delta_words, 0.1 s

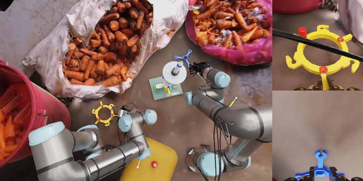R 382 1208 472, -26 77 58, -91 0 -41, 28. L -119 1209 131, -64 76 10, 18 2 98, 10. Camera 1265, 0 97 24, 100 0 0

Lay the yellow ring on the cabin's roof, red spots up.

R tipaway 0 open 1 L right 50 up 80 away 19 tipnear 6 ccw 3 tipleft 3 close 10
